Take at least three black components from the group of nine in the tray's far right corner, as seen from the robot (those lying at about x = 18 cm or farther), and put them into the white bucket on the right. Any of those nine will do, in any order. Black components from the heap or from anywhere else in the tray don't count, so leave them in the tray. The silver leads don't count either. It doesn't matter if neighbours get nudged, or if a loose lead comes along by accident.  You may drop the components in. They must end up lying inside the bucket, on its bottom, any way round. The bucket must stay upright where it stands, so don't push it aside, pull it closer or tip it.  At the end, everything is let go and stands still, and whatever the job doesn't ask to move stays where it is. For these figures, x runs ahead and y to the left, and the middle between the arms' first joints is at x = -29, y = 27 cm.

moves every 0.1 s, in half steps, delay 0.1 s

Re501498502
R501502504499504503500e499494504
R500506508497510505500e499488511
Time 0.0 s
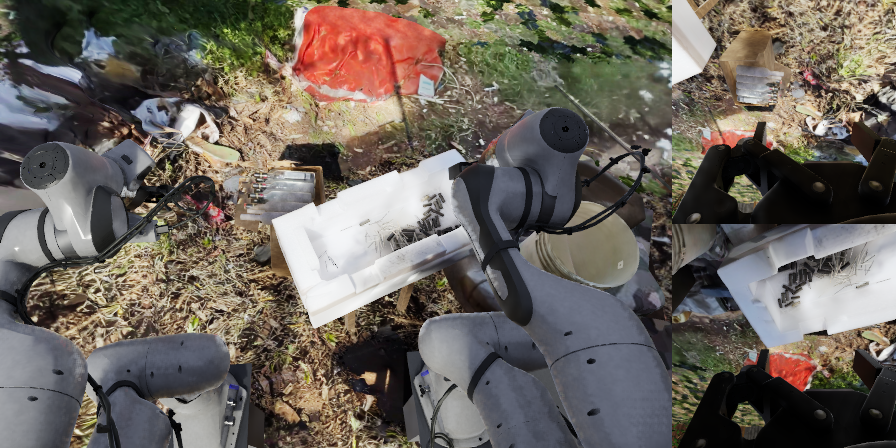C558 R573686392496588547400499493089e569639242 L396688381499589545400500497089e417639234

R502508512494518508500e498480520
R502512518493524511500e499470530
R502512527491532511500e497460539
R503514535490538514500e497452551
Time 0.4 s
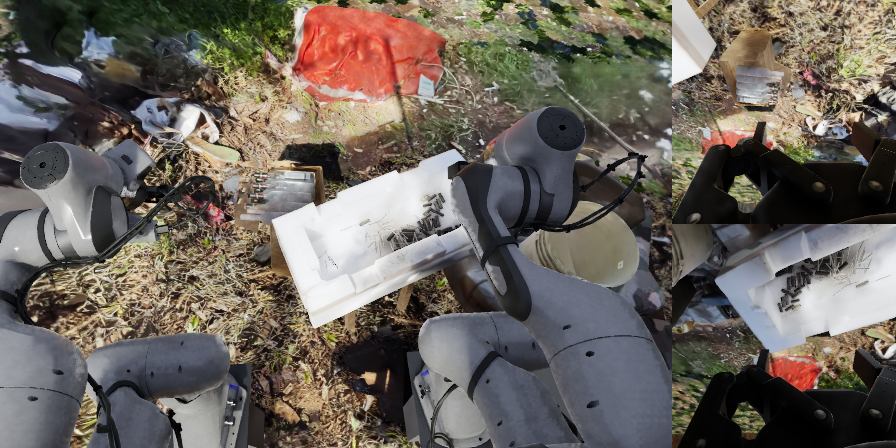C558 R573688392496590544400495500089e569638244 L396688381499589545400500497089e417639234

R505514542490542514500e495444563
R505518549488548514500e495440571
R504524553486552515500e494436582
R505528557484556516500e493434590
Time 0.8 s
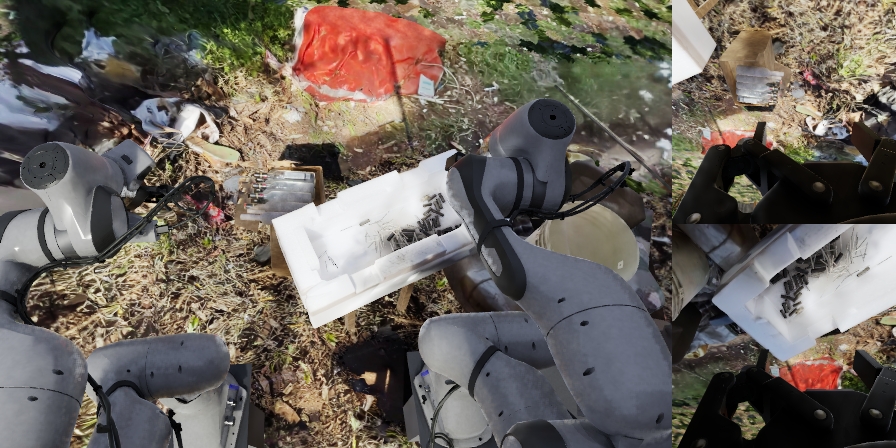C558 R573692397497592539404487524089e569631252 L396688381499589545400500497089e417639234

R504534560484560516500e493434599
R505540561484564516500e493436605
R503544564484566516500e492440609
R503550564483568514500e492444616
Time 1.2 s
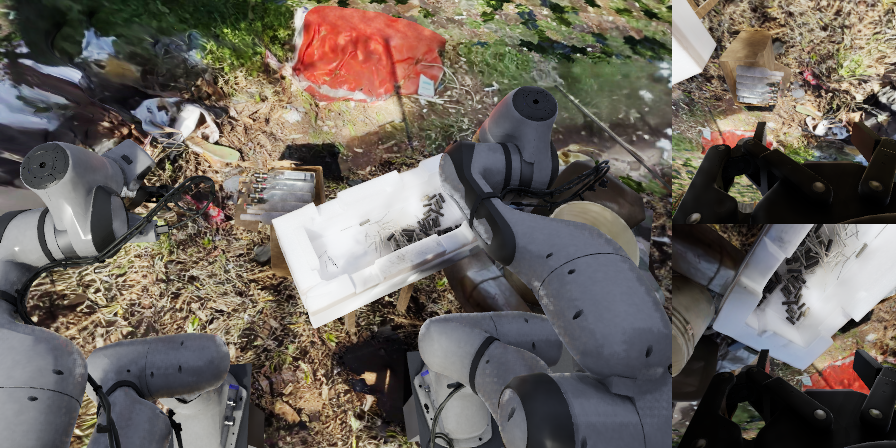C558 R573699403499595532417481553089e568623263 L396688381499589545400500497089e417639234

R502554566483570514500e492448620
R502560566485572511500e493454624
R501564565484572509500e492460626
R501568563484572509500e492466628
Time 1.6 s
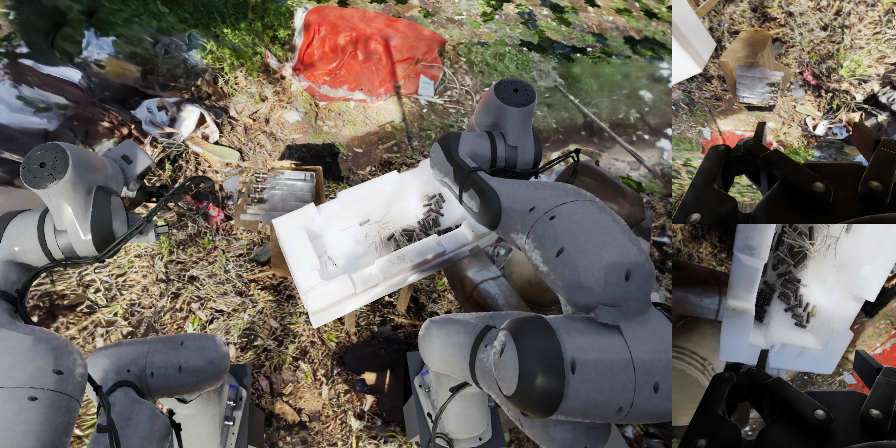C558 R572707409501597525439481577089e568618276 L396688381499589545400500497089e417639234

R500572561485570507500e492474628
R500574559485570505500e493480626
R501576556487568504500e493486624
R500576552486566502500e494492621
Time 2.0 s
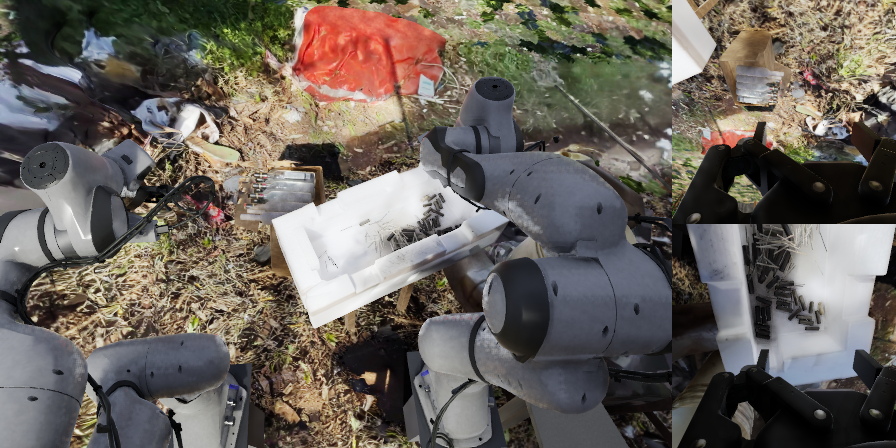C558 R571718415502599516470485594089e567614292 L396688381499589545400500497089e417639234

R499576551488564502500e494498615
R500574546489562499500e495504611
R499572542489558499500e496508602
R499568538491552499500e496510594
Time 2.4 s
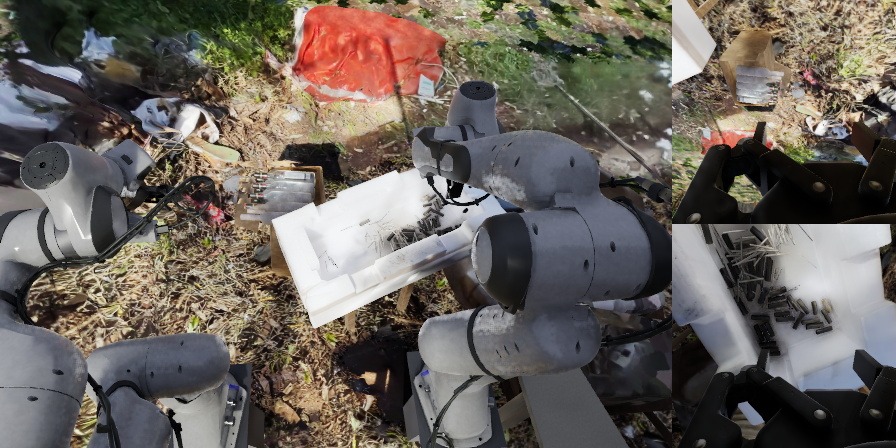C558 R570730419503600508501492600089e566613307 L396688381499589545400500497089e417639234

R499562536493548498500e497512585
R499556532493542498500e498514574
R500548527495538497500e497514564
R501538525497530497500e498512553
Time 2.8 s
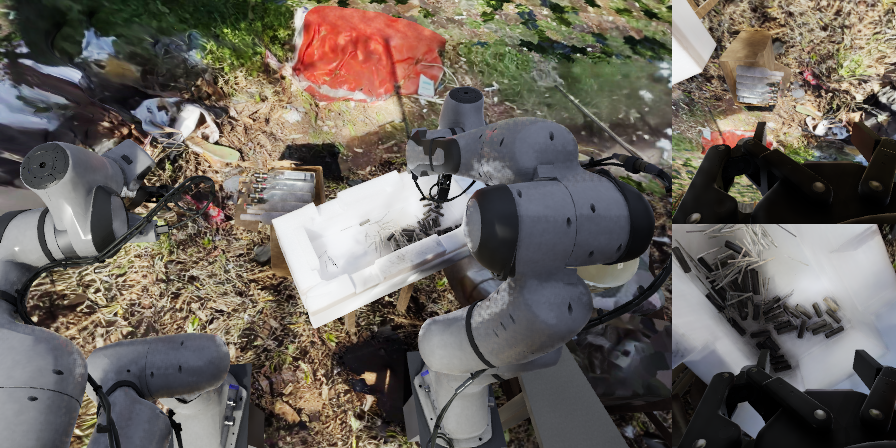C558 R569740422504600502524497597089e566615318 L396688381499589545400500497089e417639234

R501528523499524496500e498510540
R502516520499516496500e498508528
R503506518501510497500e499504517
R505498515501506497500
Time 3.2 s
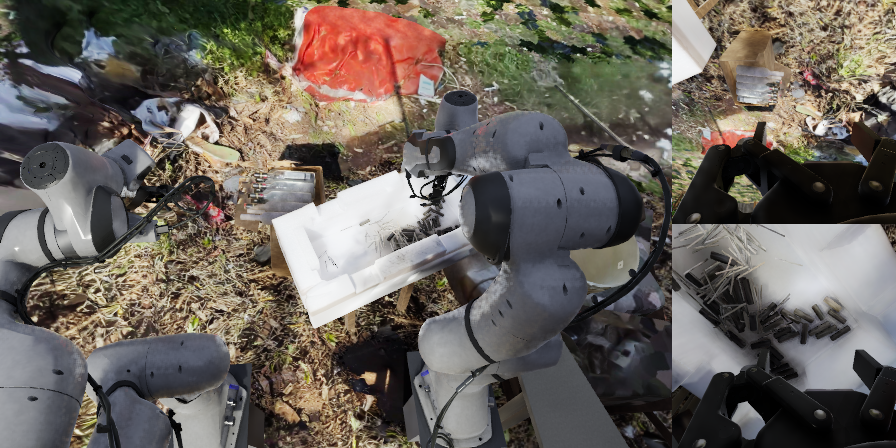C558 R568745423504600499534499594089e566616324 L396688381499589545400500497089e417639234

R504496511
R504494511
R503494510
R503496510
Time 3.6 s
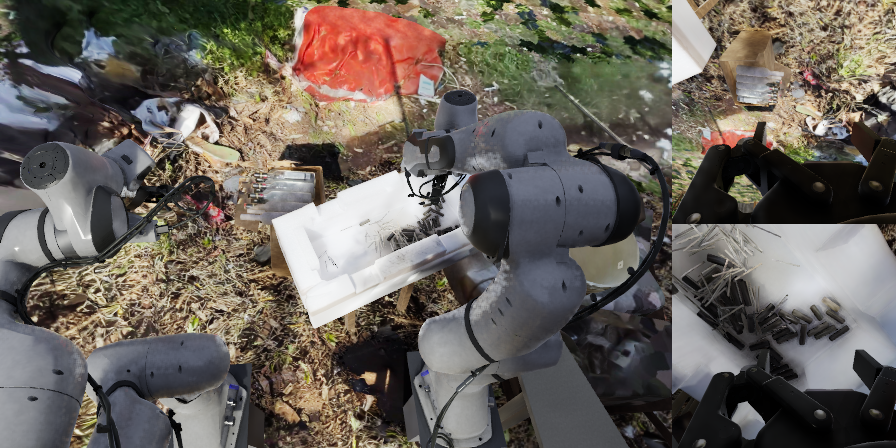C558 R568745424505600499536499593089e566616324 L396688381499589545400500497089e417639234

R504498505
hold
hold
hold
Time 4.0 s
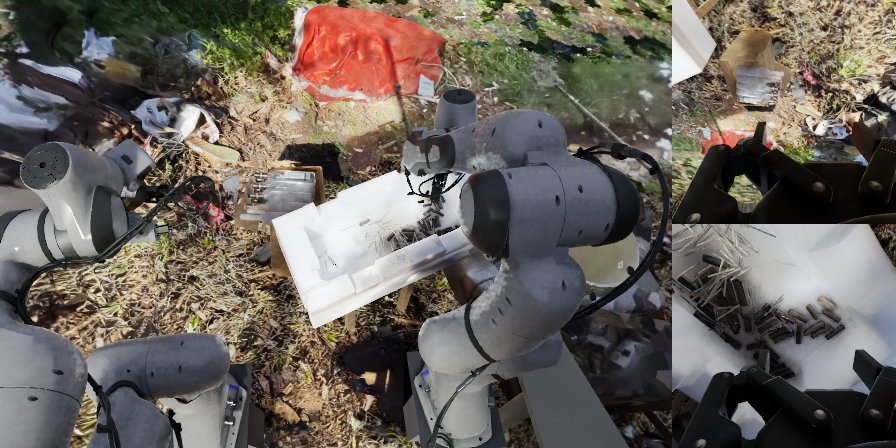C558 R569745425505600500536498593089e566616325 L396688381499589545400500497089e417639234

hold
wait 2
R500522500500500500460
R502544499500500500460
R502566499500500500460
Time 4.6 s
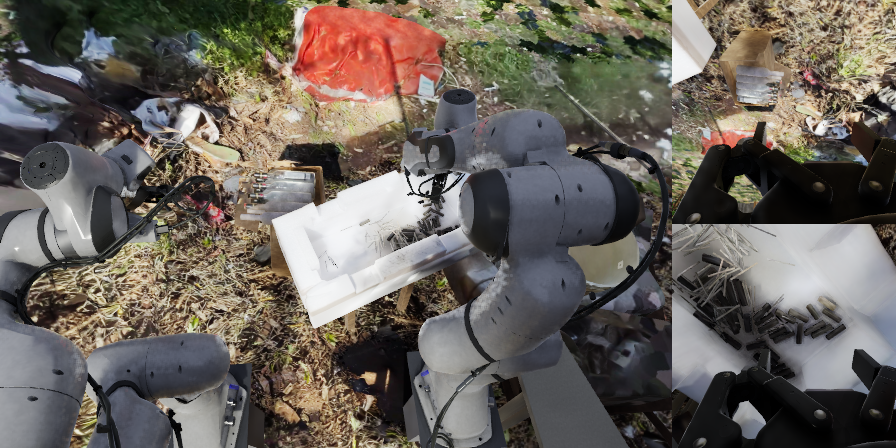C558 R569746425505600500536498593082e566617326 L396688381499589545400500497089e417639234

R502580499500500500460
R503584497500500500460
R503578495500500500466
R503560495502500499476
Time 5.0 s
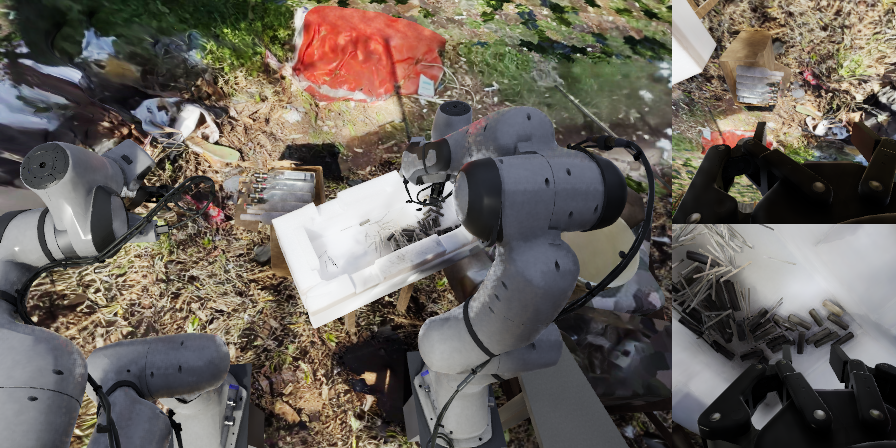C558 R569756425506600499536499593042e566619332 L396688381499589545400500497089e417639234

R503548495503500501486
R503538495503500501495
R502528493
R502524493
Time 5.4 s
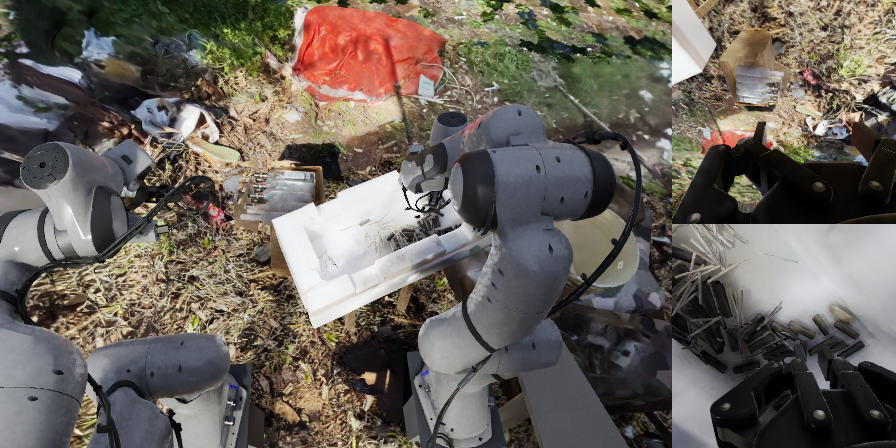C558 R569764426506600499536499593022e566621338 L396688381499589545400500497089e417639234

R502522493
R502518493
R502518493
R502518493
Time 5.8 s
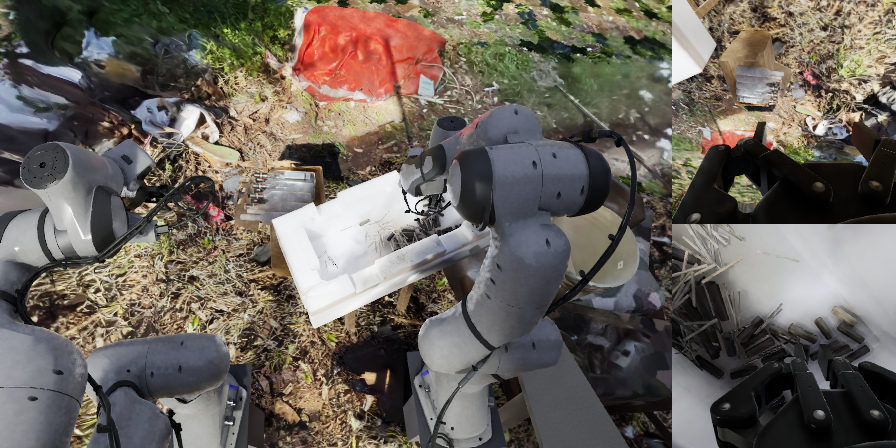C558 R569767426505600499536499593022e566623340 L396688381499589545400500497089e417639234

R502516493
R502514493
R502510493
R502506493
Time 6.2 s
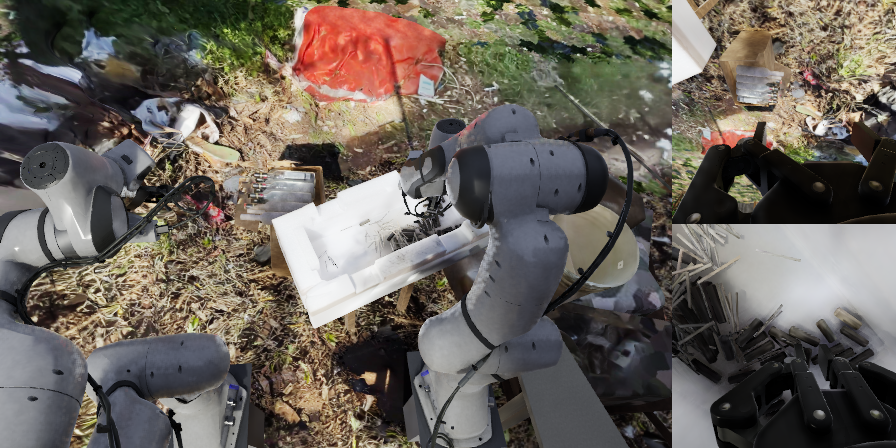C558 R569769426505600499536499593022e566623342 L396688381499589545400500497089e417639234

R502502493
R502500493
R502502493
R501500491
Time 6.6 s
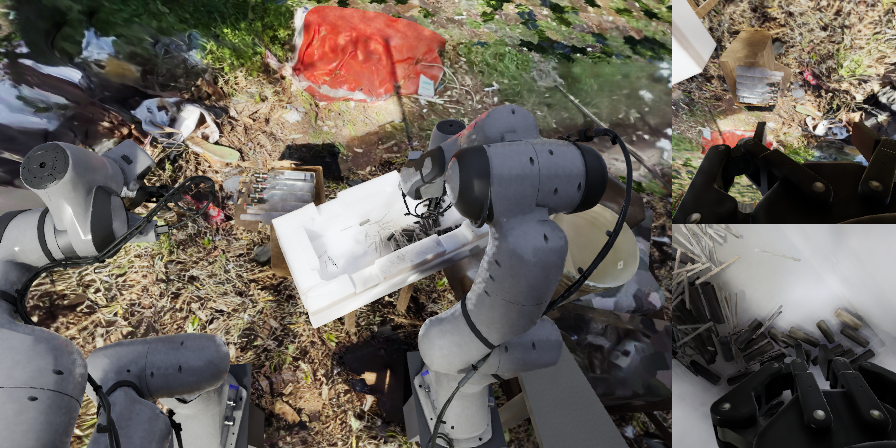C558 R569769426505600499536499593022e566624342 L396688381499589545400500497089e417639234

R501500491
R501500491
R501500491
R501500491
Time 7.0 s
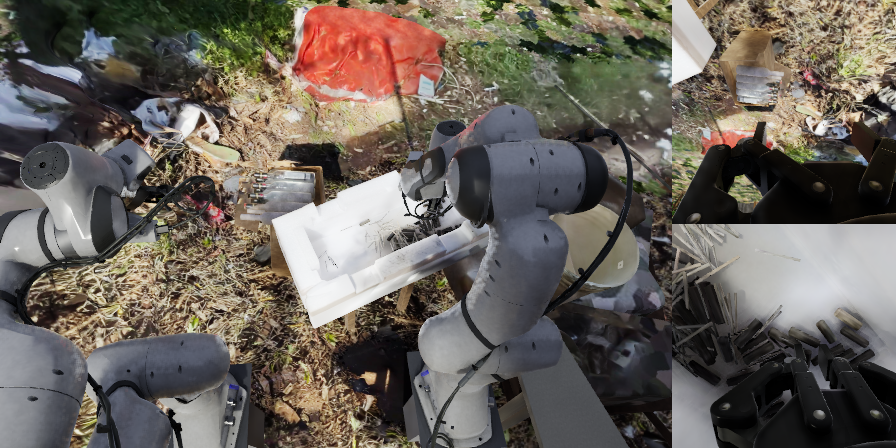C558 R569769426505600500536498593022e566623342 L396688381499589545400500497089e417639234

R500500494
R500500494
R501500496
hold
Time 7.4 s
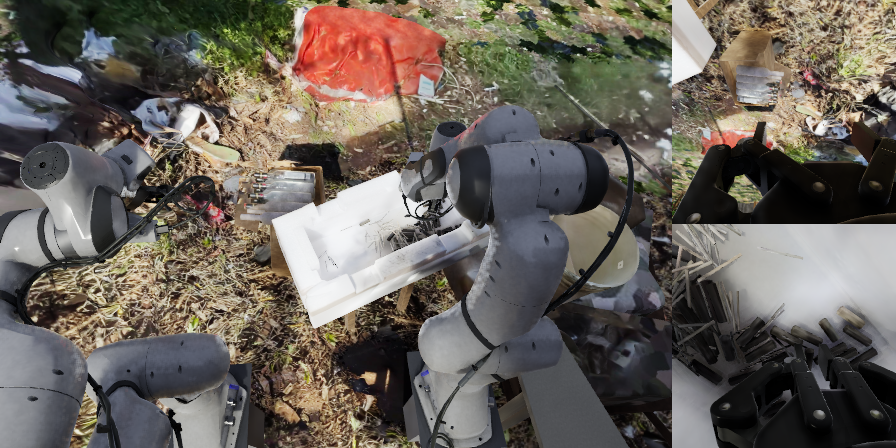C558 R570769425505600500537498593022e566623341 L396688381499589545400500497089e417639234

hold
hold
hold
hold
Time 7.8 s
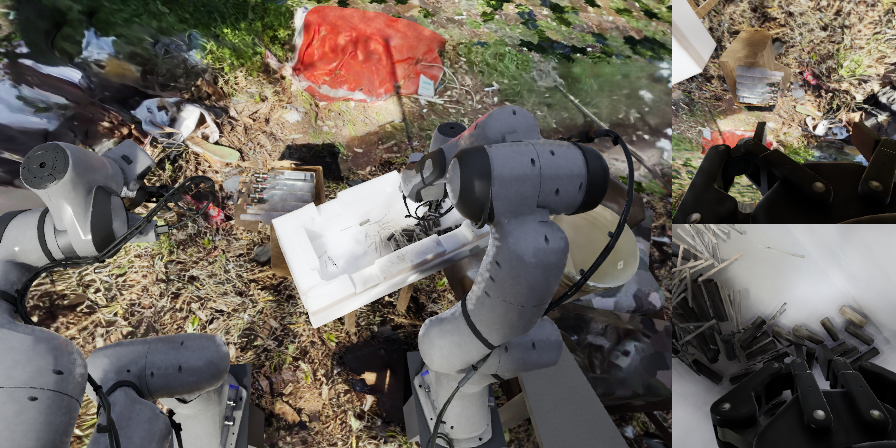C558 R570770424505600500537498593022e566623341 L396688381499589545400500497089e417639234

R499498503500500500478
R499498503500500500478
R499498503500500500480
R499498503500500500491
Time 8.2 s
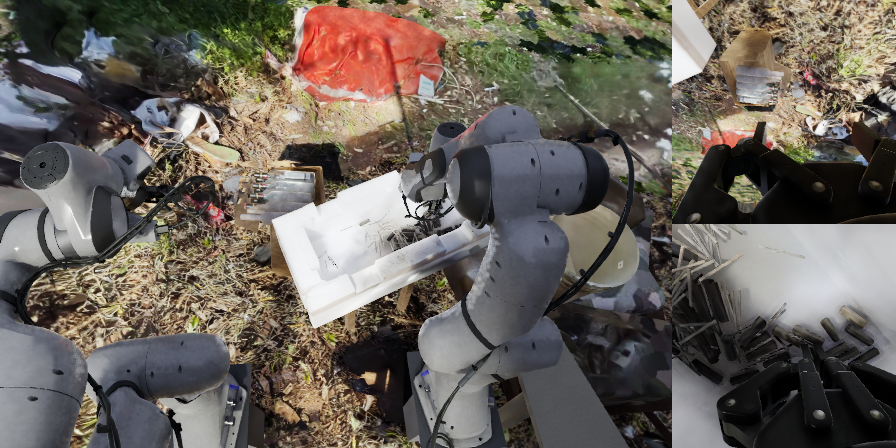C558 R570770424505600500536498593009e566623341 L396688381499589545400500497089e417639234

R499498503500500500492
R499498503500500500492
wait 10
R501480502e500494487
R500434506e499478458
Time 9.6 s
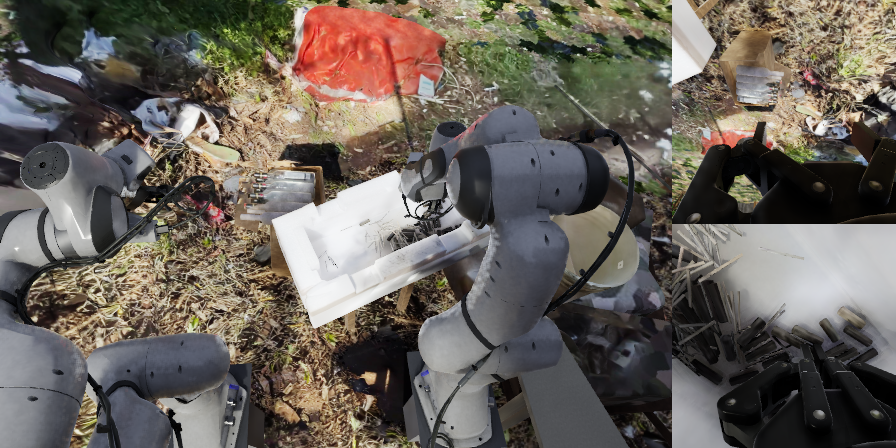C558 R569769425505600500536498593009e566623341 L396688381499589545400500497089e417639234

R499374509e499462418
R495324504e499452383
R491306492e498452366
R488338483e499462383
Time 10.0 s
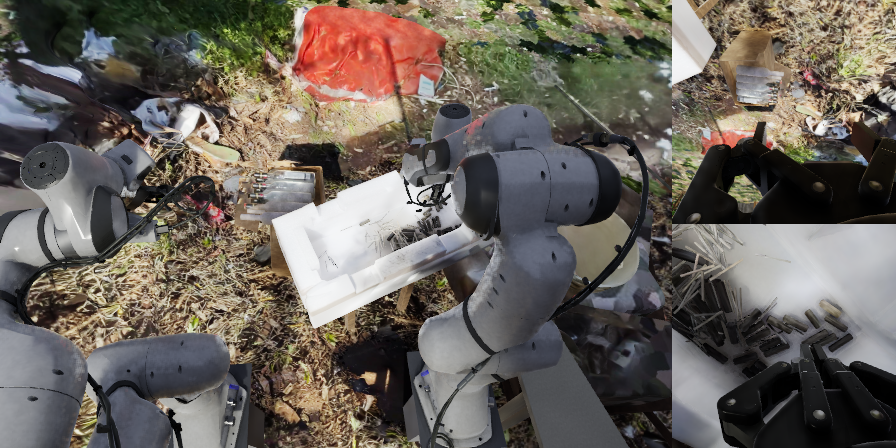C558 R570754427506600499537498593009e566619333 L396688381499589545400500497089e417639234

R489400478e499478423
R488460483
R490500488
R491520490
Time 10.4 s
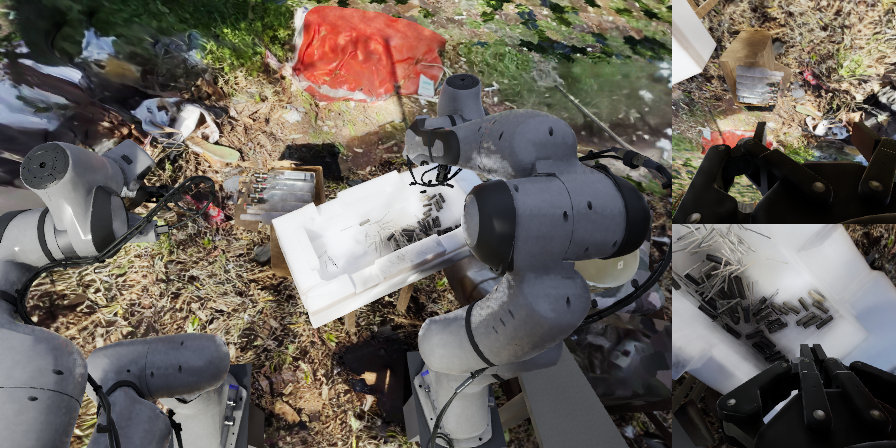C558 R570735426507600501537496593009e566615319 L396688381499589545400500497089e417639234

R491520492
R492518496
R492514500
R492510502
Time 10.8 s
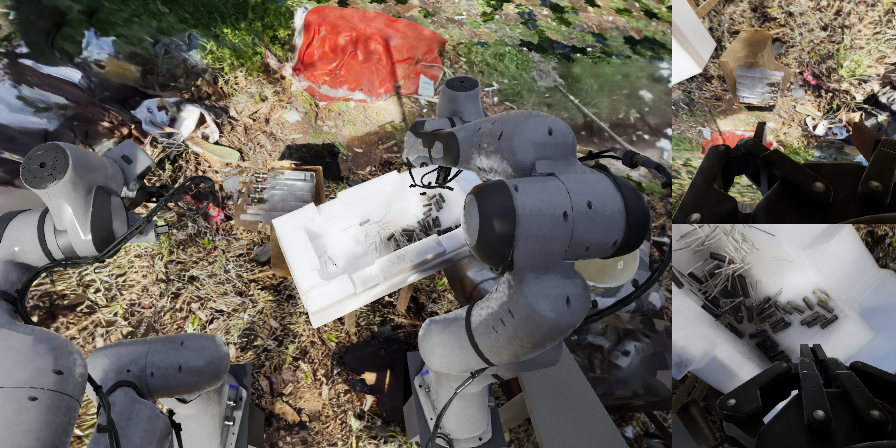C558 R569736424507600500537498593009e566615319 L396688381499589545400500497089e417639234

R493504504
R495500506
R498498507
R500498506
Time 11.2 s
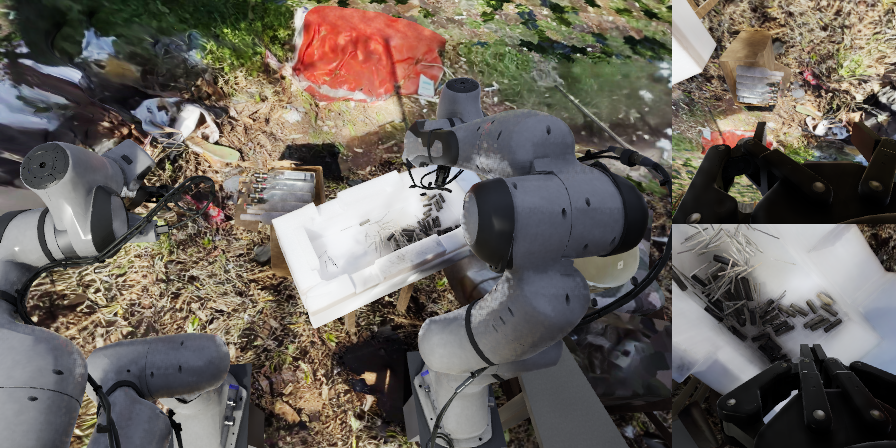C558 R569738424505600499537499593009e566615320 L396688381499589545400500497089e417639234

R499498504
hold
hold
hold
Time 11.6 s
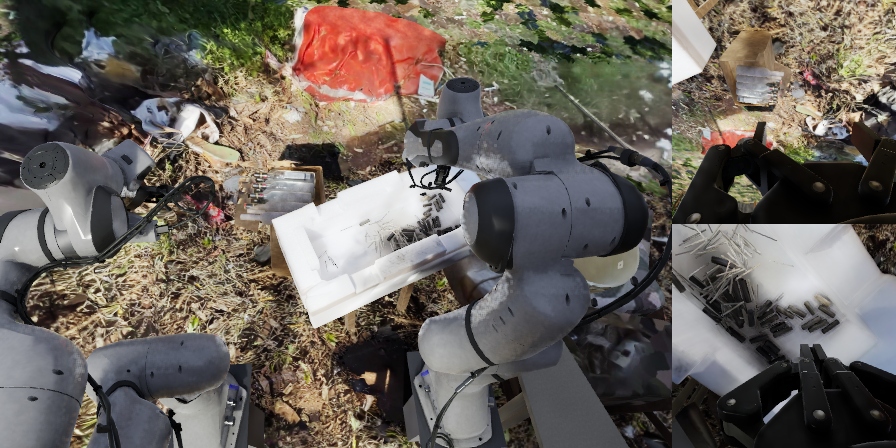C558 R568737425505600500536498593009e566615320 L396688381499589545400500497089e417639234

hold
R540500508501506502492e507502508
R644502524500524508492e527508531
R794506527502544514492e556518558
R768506525502538512492e551518555
R863512493506550511492e576528568
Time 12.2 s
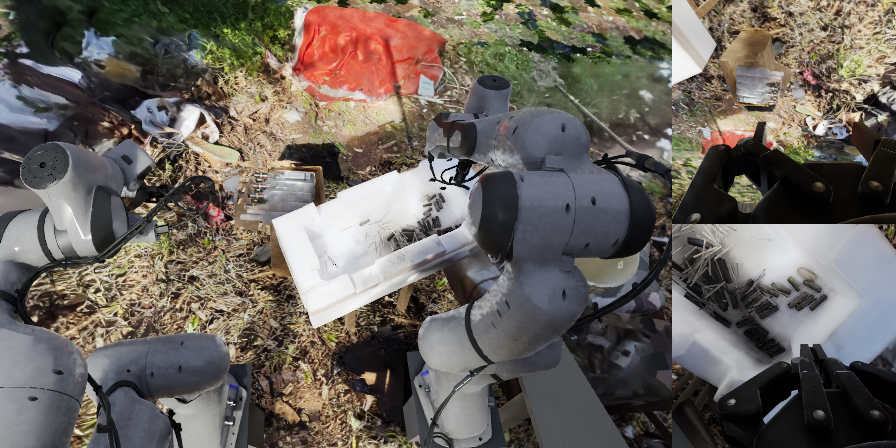C558 R597737427500600502550499586009e571616323 L396688381499589545400500497089e417639234

R744514488502534508492e555524554
R804512448506542506492e574530554
R708510462503530503492e553524542
R749506424504534501492e564528536
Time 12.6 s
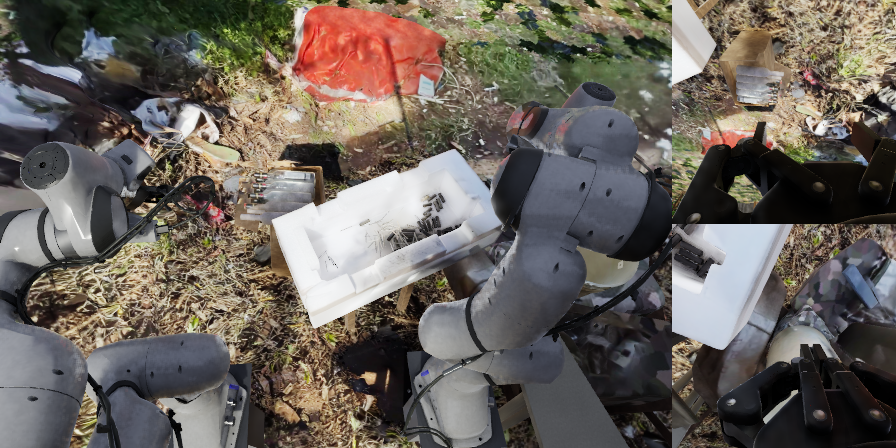C558 R635738421497600505566498575009e579619328 L396688381499589545400500497089e417639234

R710504421504528499492e558526530
R644502444502518499492e541520523
R576502474500510500492
R518502505
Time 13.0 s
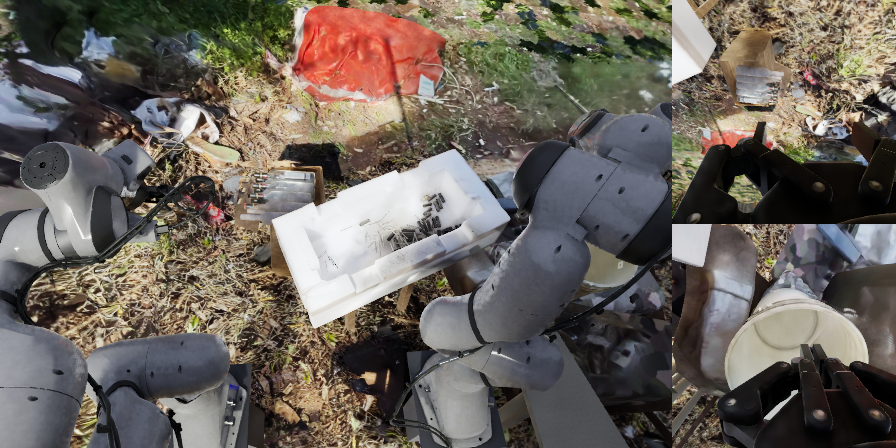C558 R666738408499600509576495565009e587621331 L396688381499589545400500497089e417639234

R493502519
R492502515
R495500510
R497500505
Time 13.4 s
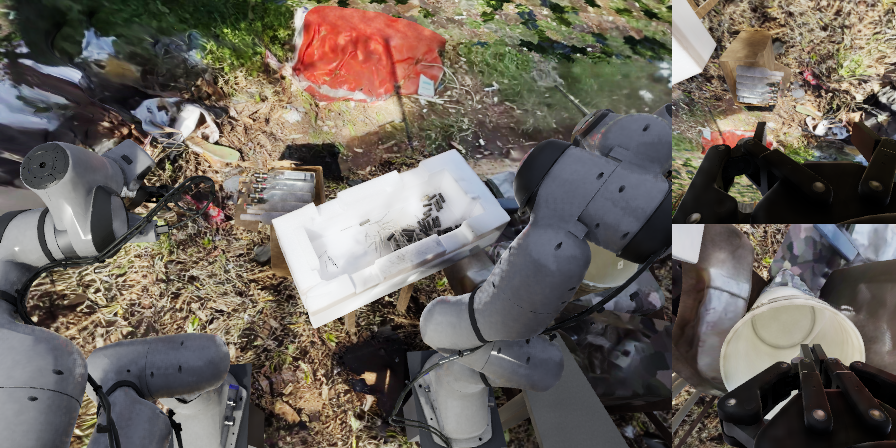C558 R667739409499600509576495565009e588622332 L396688381499589545400500497089e417639234

hold
hold
R499498496
R499498496
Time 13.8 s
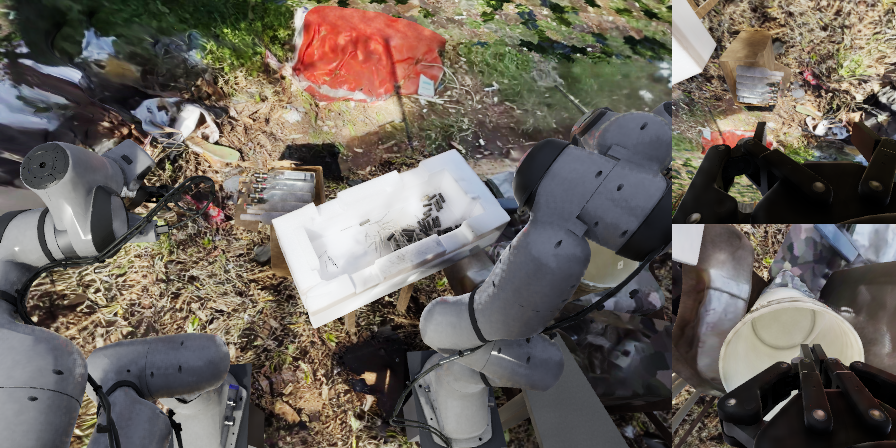C558 R667739410498600509576496565009e588622333 L396688381499589545400500497089e417639234

hold
hold
hold
R499500498500500500527
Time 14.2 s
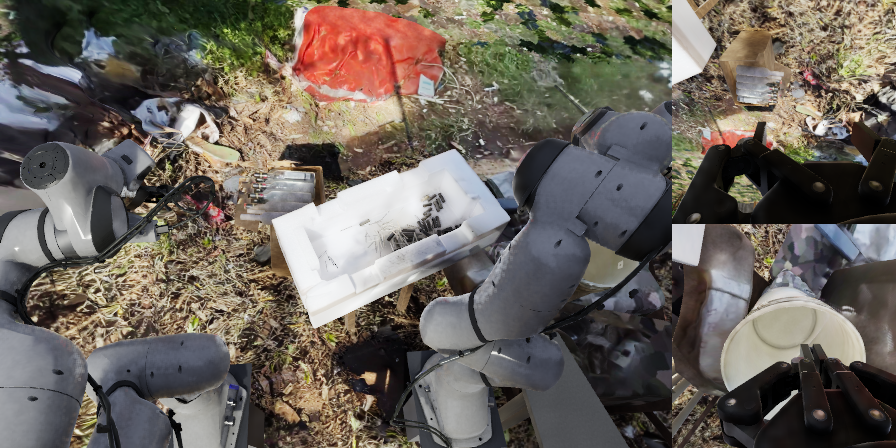C558 R667739410498600508576496564009e588622333 L396688381499589545400500497089e417639234

R499500498500498500527
R499500498500498500527
R499500498500498500517
R499500498500498500507
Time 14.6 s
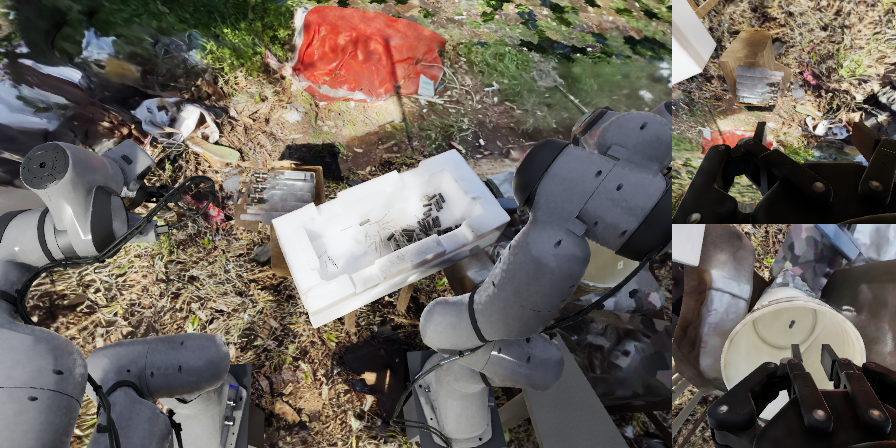C558 R667739410498600508576496564033e588622333 L396688381499589545400500497089e417639234

hold
hold
hold
hold
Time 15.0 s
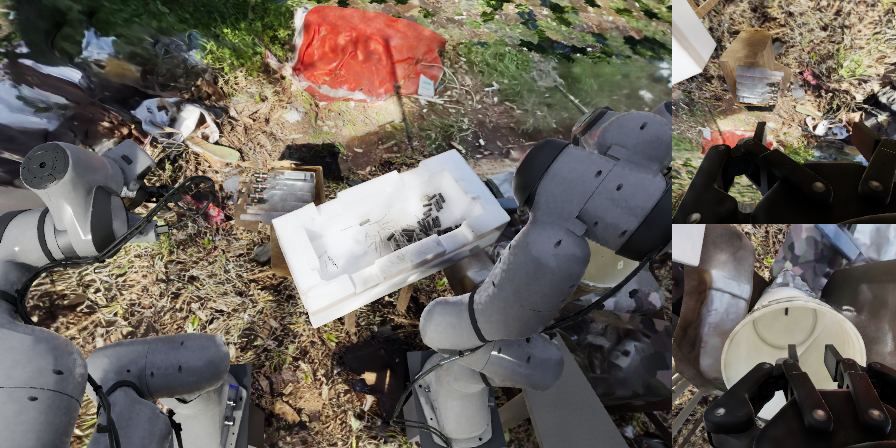C558 R667739410498600508576496564036e588622333 L396688381499589545400500497089e417639234

hold
R457498522505492503500e489494493
R345496574516474512500e461480477
R191488618527450521500e426464446
R221486598524456517500e433464446
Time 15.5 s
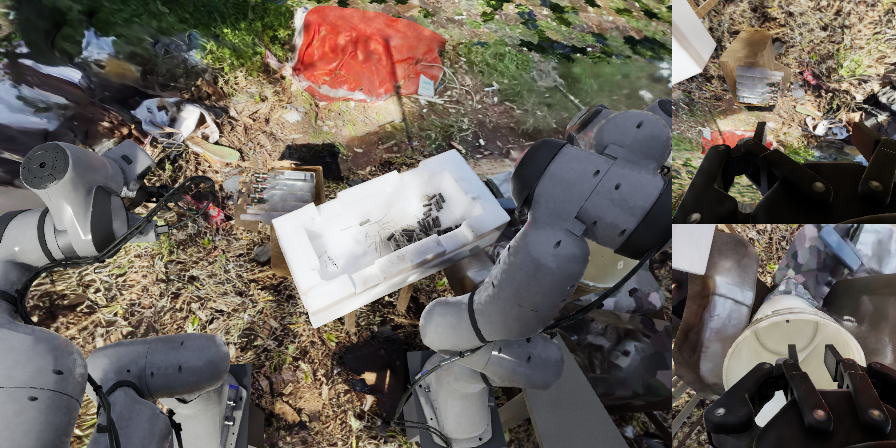C558 R658739415494599511572497569036e586622332 L396688381499589545400500497089e417639234

R305484553519472509500e450470447
R258478524524464511500e441466420
R186480496530452514500e428462393
R229484491526458511500e436468405
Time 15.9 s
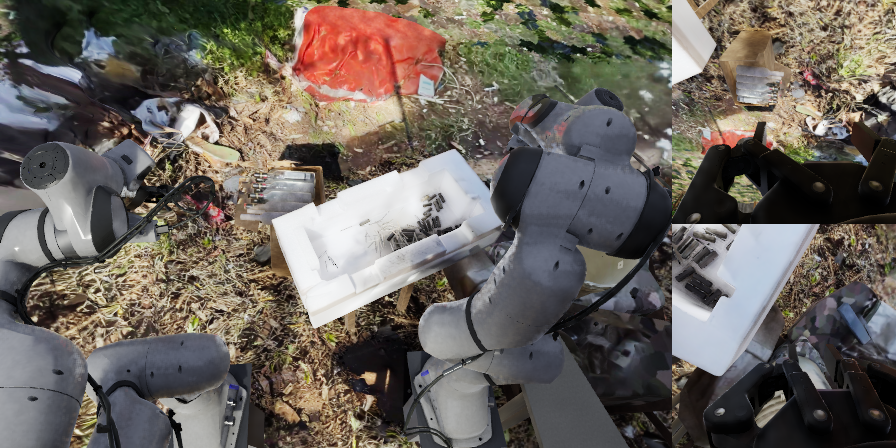C558 R618738429481597517555496583036e577618327 L396688381499589545400500497089e417639234

R222486462523456505500e437472392
R304490444520468502500e453480404
R388494451515480500500e470486425
R456496466511492496500
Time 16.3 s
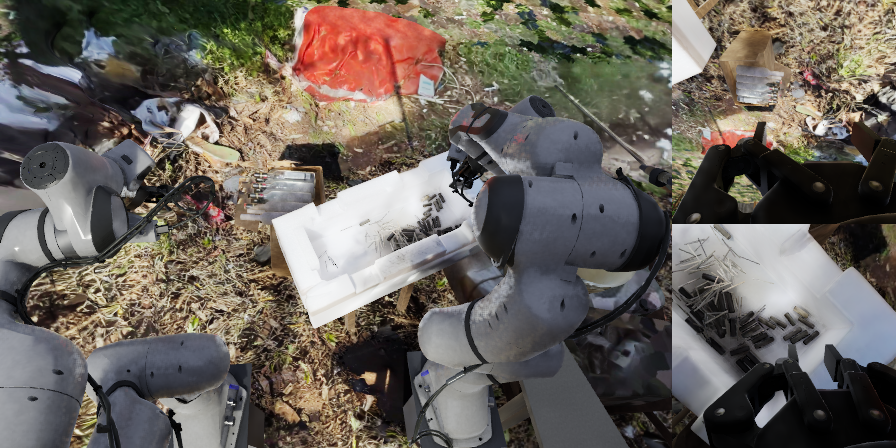C558 R573736426470593519533491594036e569615317 L396688381499589545400500497089e417639234

R498496480510500497500
R512496490508502498500
R511498494508504498500
R511498496508504498500
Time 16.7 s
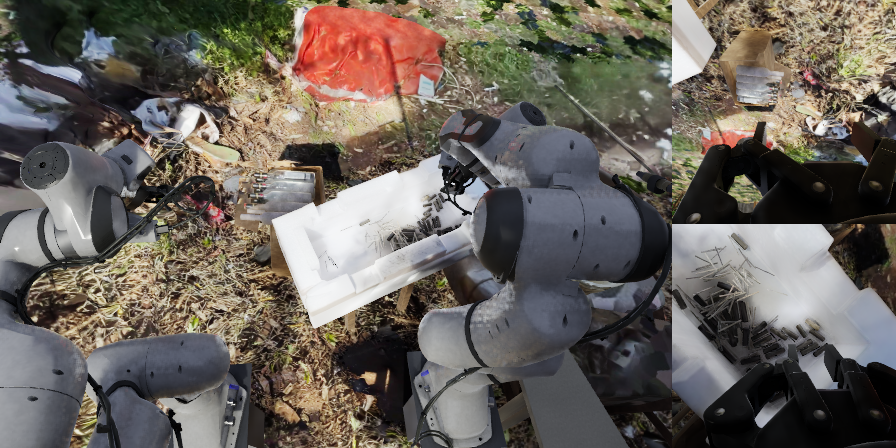C558 R572736424470593520532490594036e567614313 L396688381499589545400500497089e417639234

R509498495506504498500
R506498494
R503498497
hold
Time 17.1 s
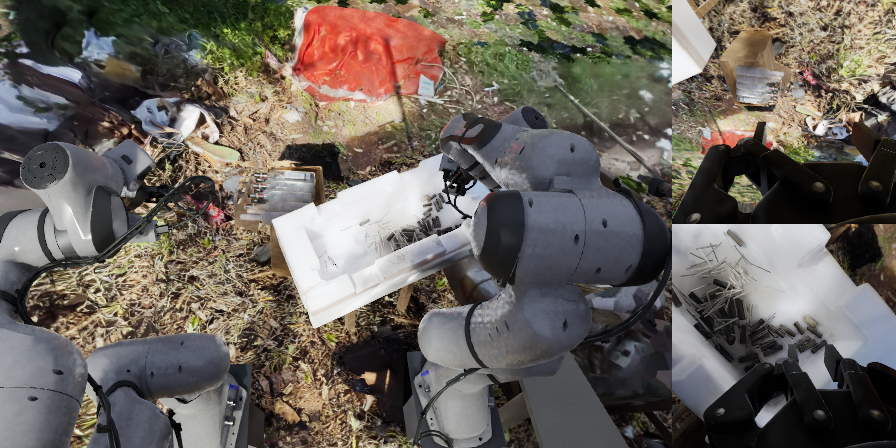C558 R573736423471593523533487593036e567614312 L396688381499589545400500497089e417639234

hold
hold
hold
hold
R490526509500500500488
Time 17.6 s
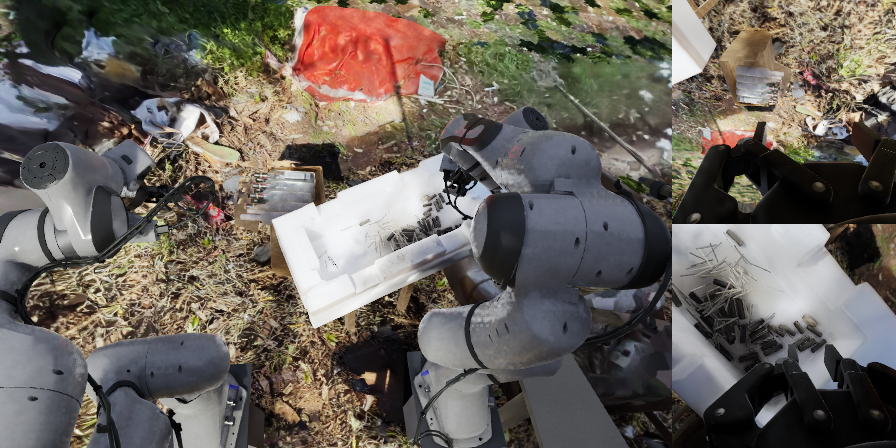C558 R573736423471593524533487593036e567614311 L396688381499589545400500497089e417639234

R480552517500500500488
R473576521499500498490
R469594527
R465600530
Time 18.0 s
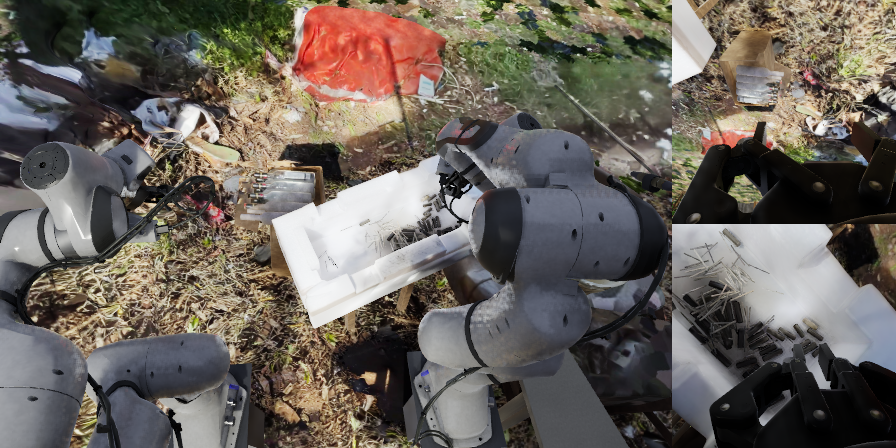C558 R570742424472593525534485593023e567615316 L396688381499589545400500497089e417639234

R464602532
R467594536500498500500
R470582539
R477570539
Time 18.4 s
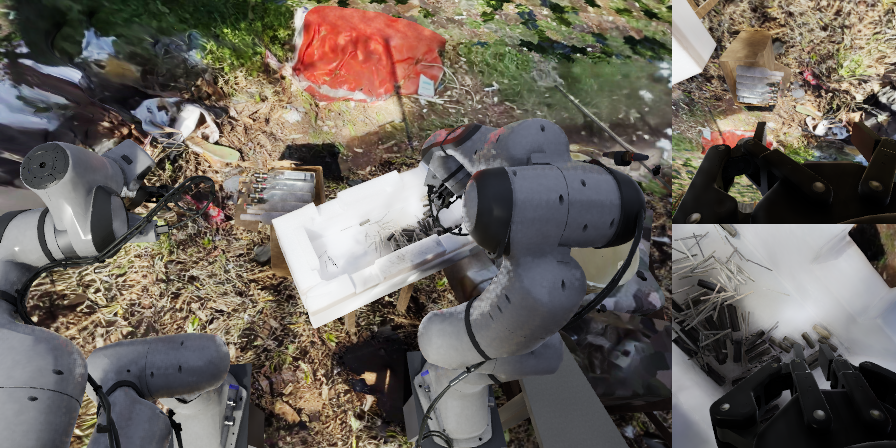C558 R567754426472593525534486593023e567617326 L396688381499589545400500497089e417639234

R480558538
R482548535
R484538530
R484532528
